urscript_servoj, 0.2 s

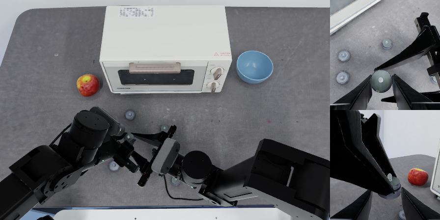R joints 62 113 33 81 2 -2, 230 106 137, 50 86 0, 86 -50 1, 36. L joints -38 59 43 -32 1 4, 231 116 158, 49 -44 -75, -67 -74 0, 26. Camera 5 23 779, 44 0 -90, -2 -100 -1
servoj([1.0822, 1.9673, 0.5695, 1.4081, 0.0289, -0.0309]) # right
rq_move(155) # right
servoj([-0.6711, 1.0229, 0.7476, -0.5619, 0.0256, 0.0697]) # left
rq_move(184) # left

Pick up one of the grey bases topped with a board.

servoj([1.0825, 1.9733, 0.5792, 1.3950, 0.0287, -0.0302]) # right
rq_move(165) # right
rq_move(203) # left
